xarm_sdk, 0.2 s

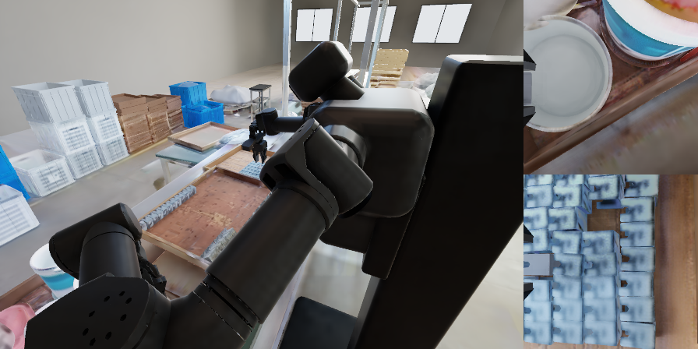R 473 -556 80, -3 -13 -99, 99 -10 -1, 33. L 363 340 95, 8 -6 -99, -53 -85 1, 30. Camera -45 562 698, 36 -79 -50, -91 -41 0
right.set_servo_cartesian([473.4, -555.7, 80.4, -179.1, 7.4, 84.3])
right.set_gripper_position(266)
left.set_servo_cartesian([362.6, 340.1, 95.4, 179.6, -5.8, -31.9])
left.set_gripper_position(237)

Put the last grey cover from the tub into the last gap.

right.set_servo_cartesian([464.3, -519.3, 113.9, -178.6, -1.0, 87.3])
right.set_gripper_position(268)
left.set_servo_cartesian([366.0, 318.6, 125.5, 176.0, -9.1, -31.0])
left.set_gripper_position(0)
